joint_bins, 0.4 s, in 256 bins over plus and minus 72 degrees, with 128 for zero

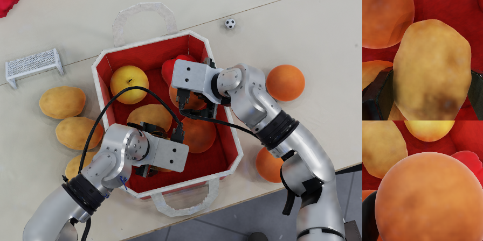R joints -74 -31 35 27 5 44 60, 394 -47 82, 30 54 -78, 93 -36 11, 74. L joints -71 45 -61 1 4 25 -72, 295 30 44, 5 -36 -93, -87 45 -22, 63. Camera 74 33 927, 30 -6 -95, -21 -98 0

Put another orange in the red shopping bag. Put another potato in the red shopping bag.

128 128 128 128 128 128 128 103 128 128 128 128 128 128 128 72
